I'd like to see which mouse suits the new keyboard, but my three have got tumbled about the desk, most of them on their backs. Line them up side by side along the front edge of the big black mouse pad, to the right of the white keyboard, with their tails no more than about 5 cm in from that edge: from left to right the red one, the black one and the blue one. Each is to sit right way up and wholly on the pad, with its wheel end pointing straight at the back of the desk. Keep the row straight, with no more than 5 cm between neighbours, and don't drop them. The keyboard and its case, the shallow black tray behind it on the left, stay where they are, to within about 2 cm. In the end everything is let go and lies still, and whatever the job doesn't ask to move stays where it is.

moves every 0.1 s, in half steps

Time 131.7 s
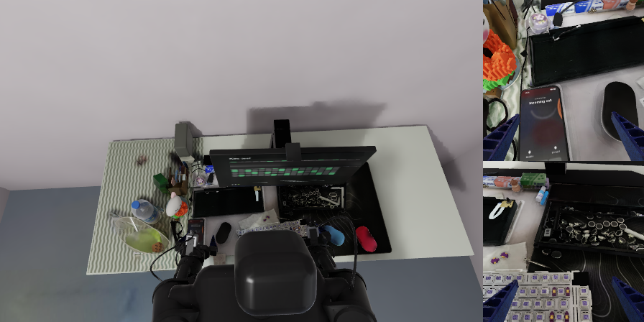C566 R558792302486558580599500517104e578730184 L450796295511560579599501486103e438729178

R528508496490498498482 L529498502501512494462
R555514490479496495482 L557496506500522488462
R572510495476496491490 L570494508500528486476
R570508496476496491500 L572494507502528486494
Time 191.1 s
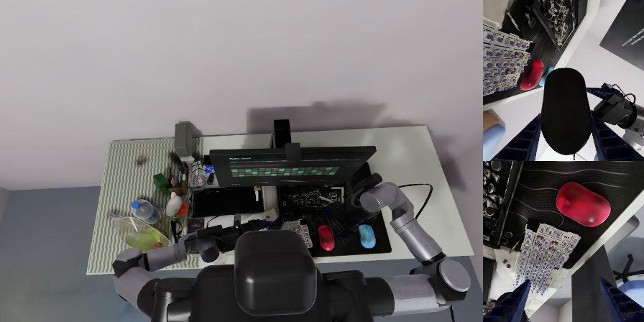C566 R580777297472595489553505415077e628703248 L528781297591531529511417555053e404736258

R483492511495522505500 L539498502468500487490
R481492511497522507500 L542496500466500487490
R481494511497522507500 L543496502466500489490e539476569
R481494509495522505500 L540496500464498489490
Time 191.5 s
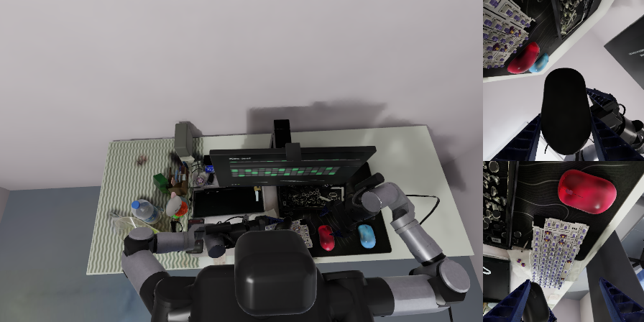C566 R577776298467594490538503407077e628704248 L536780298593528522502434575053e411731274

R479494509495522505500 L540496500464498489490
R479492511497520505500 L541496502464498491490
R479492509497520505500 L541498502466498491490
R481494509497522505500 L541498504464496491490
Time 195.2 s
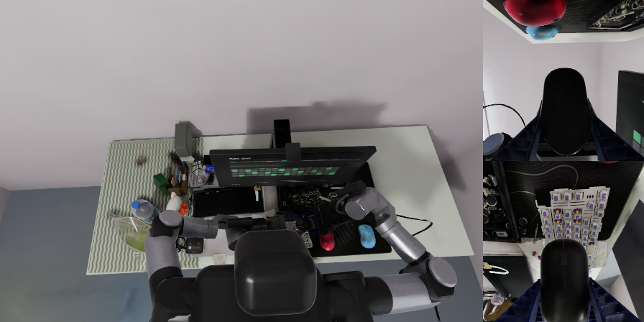C566 R559781300460591495513500401052e625712249 L558778299596525512488500599053e432730288

R502500500500500500460
R502500500500500500460
R502500500500500500460
hold
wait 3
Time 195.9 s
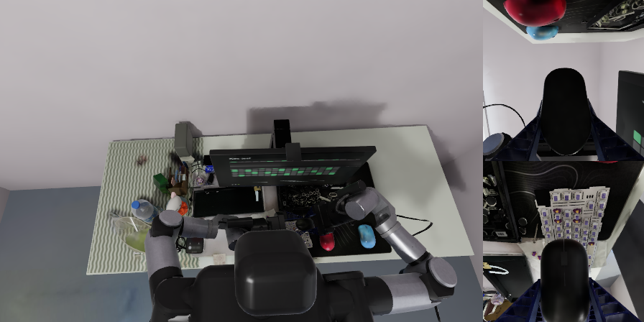C566 R560781300460591495513500401052e625712249 L558778299596525512488500599053e432730288

L500500500500498500529
L500500500500498500529
L500500500498500498525
L500500500500500500506
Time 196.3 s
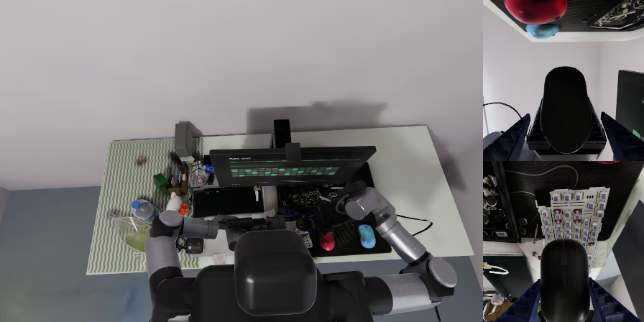C566 R560781300460591495513500401052e625712249 L558778299596524512488500599080e432730288

hold
hold
hold
R523506503505486495490 L476494500
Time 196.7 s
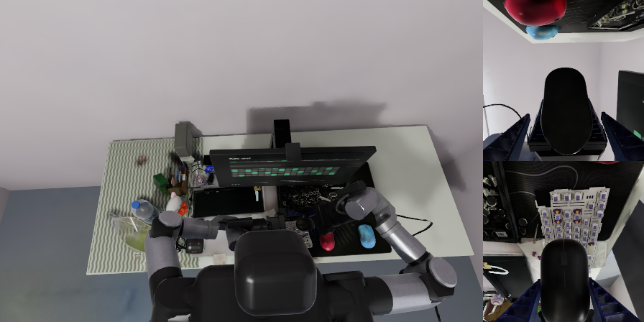C566 R560781300461592494516501401052e625711249 L557777299596525512487500599081e430730287

R543512506513470490490 L451488495
R554514508514466486490 L442488491
R552514506514466486490 L444486488
R551514504514466488490 L444484490
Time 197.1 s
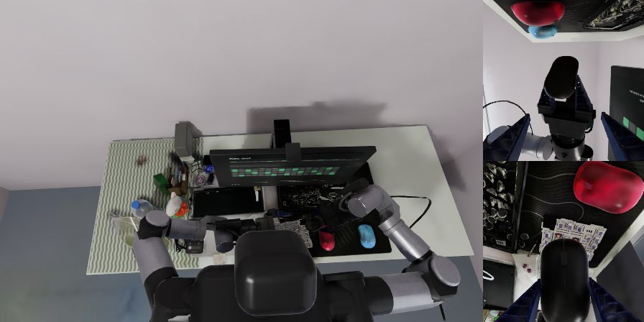C566 R570783301469595496537508407052e626709250 L547775298596525513487500599081e422725287

R553516502512466488490 L444484490
R552518498512466488490 L444484488
R550518495514466488490 L444486488
R549520491514466488490 L469492493e471490484
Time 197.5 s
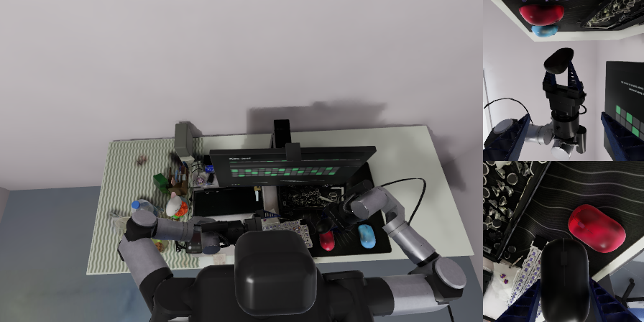C566 R582787301480598499563512423052e627705248 L534772297596525512487500599081e413718285

R547520487514466488490 L491498497e486506486
R546520485514466488490
R544520483514466488490
R546520485514466488490
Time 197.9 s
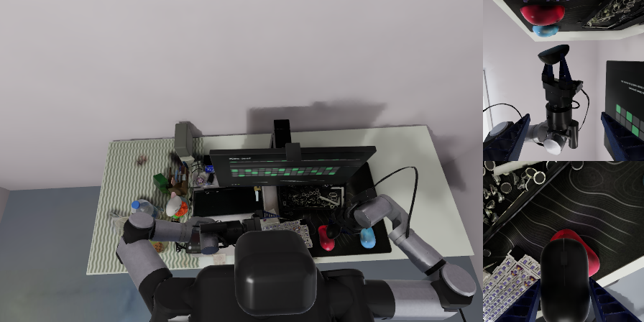C566 R592791298488599506581513443052e629701242 L534772296596525512488500599081e411719284

R546522483515466490490
R546522483515466490490
R544522481512466488490
R544520483512466488490
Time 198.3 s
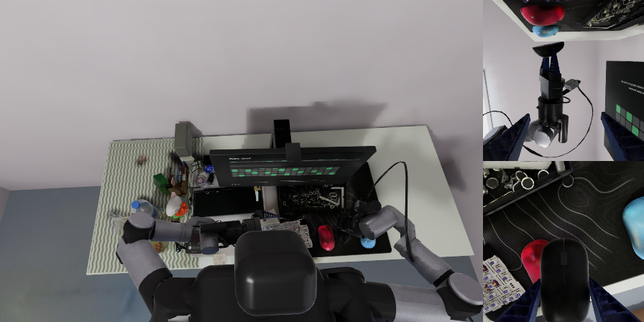C566 R602796295494599514594510466052e629696235 L534772296596525512487500599081e411719284

R544520483514464488490e498492460
R540526486514466488490e496500460 Le495508491
R530530487515468490490 Le495508491
R517540491513470490490
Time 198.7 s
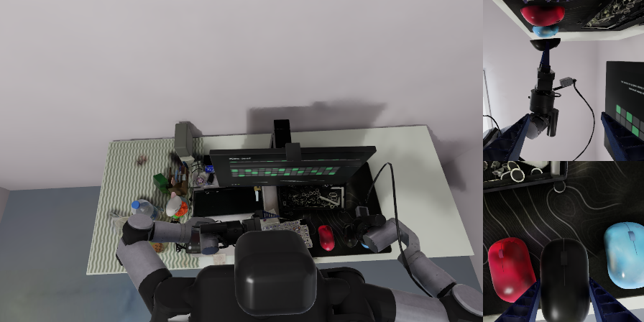C566 R610801293499597523600503492052e629696229 L534772296596525512487500599081e411720283

R505544493509476493490
R497538494505482495490
R500530498504492497490
R496528501
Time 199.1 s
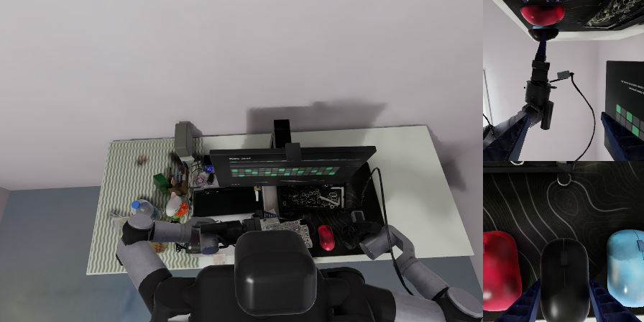C566 R611809292500596527600500502052e628700227 L534772296596525512488500599081e411720283

R496524501
R498518502
R498514500
R498512502502498500490
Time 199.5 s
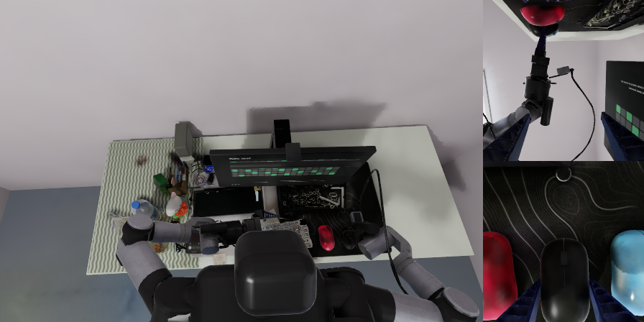C566 R611812292500596527600500502052e627704226 L534772296596525512487500599081e411720283

R496512501
R496512501
R496512501
R498510502
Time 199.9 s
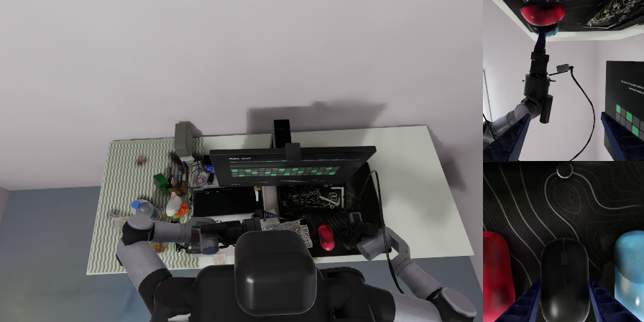C566 R611814292500596527600499503052e627706226 L534772296596525512487500599081e411720283

R498506502
R496502503
R496502501
hold
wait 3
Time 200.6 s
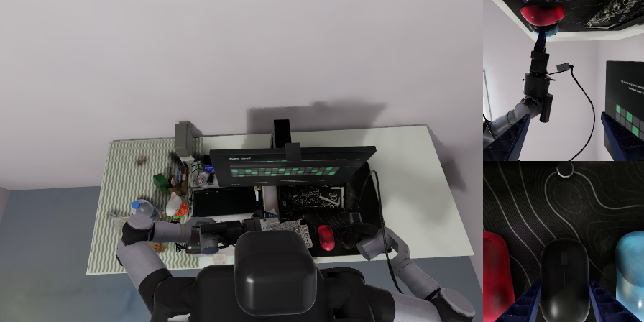C566 R611815292500596527600500503052e627706226 L534772296596525512487500599081e411720283

R500500500500498500516
R500500500500498500516
R500500500500500500514
hold
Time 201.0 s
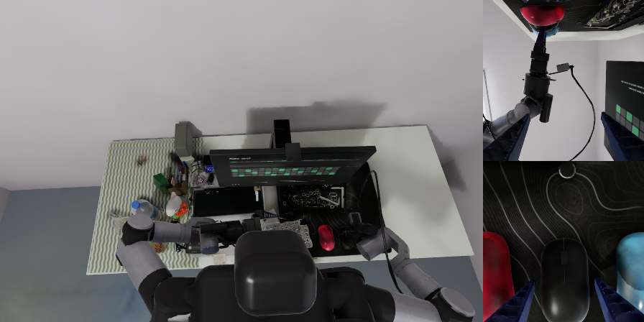C566 R611815293499596528600500504066e627706226 L534772296596525512487500599081e411720283

hold
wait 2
R500472500
R500446500
R500432502
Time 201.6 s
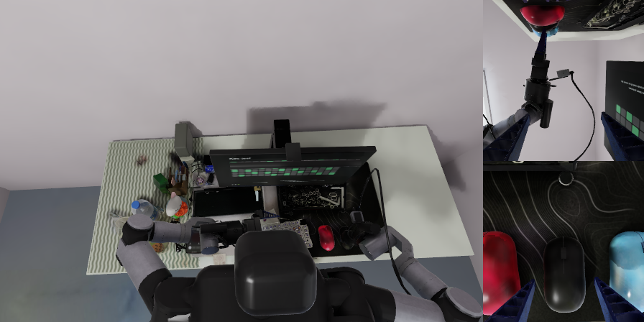C566 R611808292499596527600500503066e628700226 L534772296596525512487500599081e411720283

R502434498
R505436495
R509436493
R514436488498498500500
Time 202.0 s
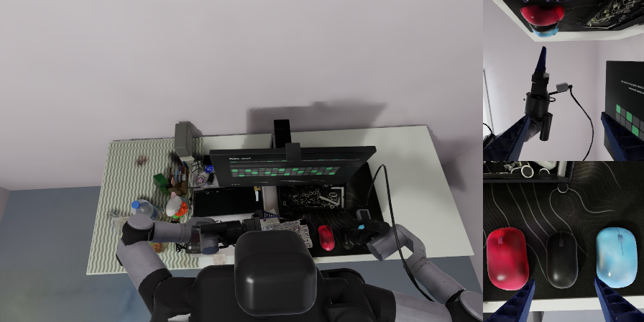C566 R612795291499596527600500503066e628688224 L534772296596525512487500599081e411720283

R518436487
R520438487
R518438487
R511462492
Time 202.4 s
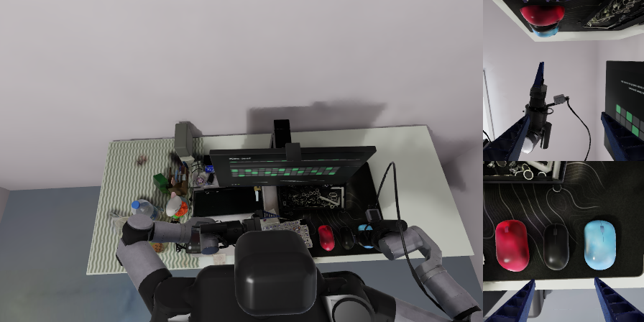C566 R615784288499597526600500504066e626684216 L534772296596525512487500599081e411720283

R506486499
R500500498
hold
hold
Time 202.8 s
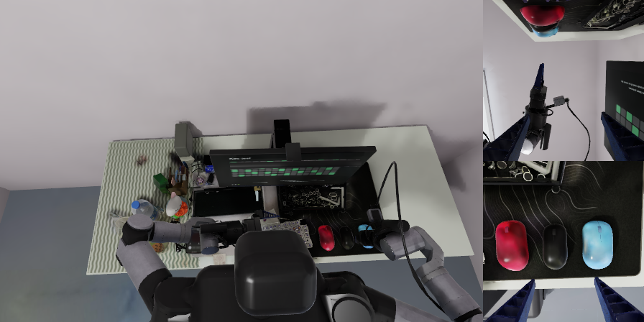C566 R616782288499596527600500504066e626683215 L534772296596525512487500599081e411720283

hold
hold
hold
hold
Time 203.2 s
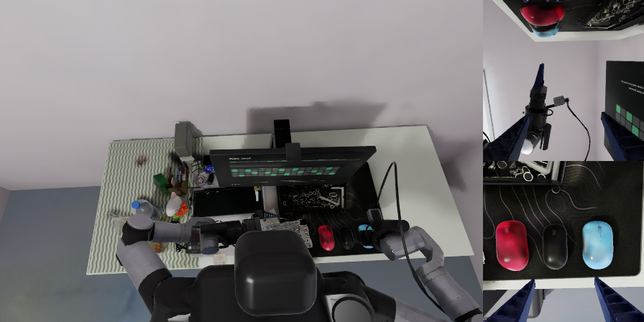C566 R616782288499596527600500504066e626683215 L534772296596525512487500599081e411720283

hold
hold
hold
hold
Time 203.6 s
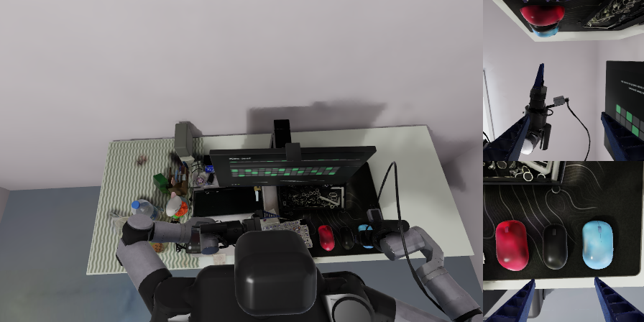C566 R616782288499596527600500504066e626683215 L534772296596525512487500599081e411720283

hold
hold
hold
hold
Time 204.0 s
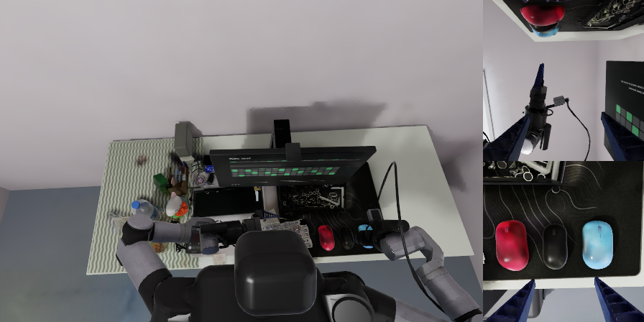C566 R616782288499596527600500504066e626683215 L534772296596525512487500599081e411720283

done
